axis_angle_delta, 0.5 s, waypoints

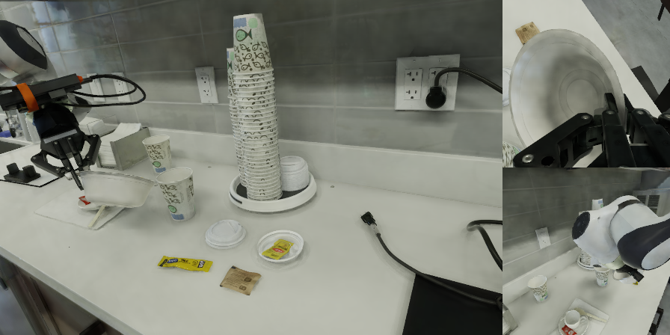R 399 135 179, -12 -68 -72, -94 30 -13, 10. Camera 204 -512 417, 66 64 -39, 65 -75 -12

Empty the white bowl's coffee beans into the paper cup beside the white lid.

position: -1.8 0.8 -8.0; rotation: 0.22 -0.81 -0.54 38.2; gripper: 0.9
